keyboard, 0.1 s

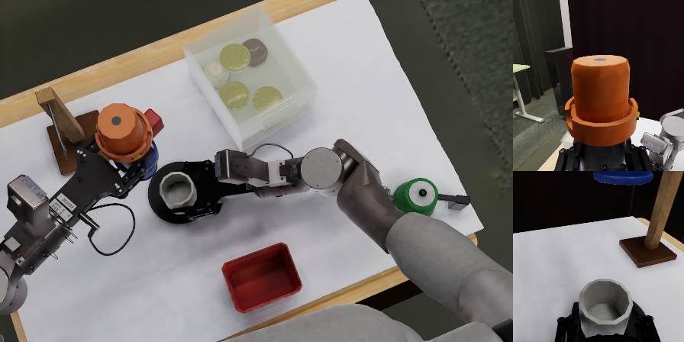R -130 1171 276, -94 34 -6, -6 0 100, 57. L -171 925 287, 67 0 74, 74 0 -67, 48. Camera 1214, 0 97 26, 100 0 0

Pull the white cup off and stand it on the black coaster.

R> f3 x14 L> x15
